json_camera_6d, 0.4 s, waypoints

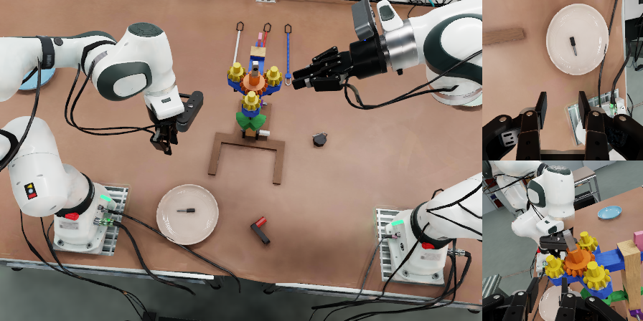R 124 -173 762, -89 21 40, 15 -69 71, 31. L -197 -40 996, -1 65 76, -29 72 -63, 40. Camera 1153, 1 -39 -92
{"right": {"position": [0.124, -0.173, 0.762], "rotation": [-0.426, -0.692, -0.582, 0.151, -0.689, 0.709], "gripper": 0.031}, "left": {"position": [-0.197, -0.040, 0.996], "rotation": [0.956, 0.227, -0.189, -0.295, 0.722, -0.625], "gripper": 0.040}}

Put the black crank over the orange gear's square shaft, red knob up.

{"right": {"position": [0.138, -0.209, 0.762], "rotation": [-0.625, -0.674, -0.393, 0.007, -0.508, 0.861], "gripper": 0.030}, "left": {"position": [-0.124, 0.044, 1.060], "rotation": [0.825, 0.260, -0.501, -0.543, 0.612, -0.575], "gripper": 0.040}}
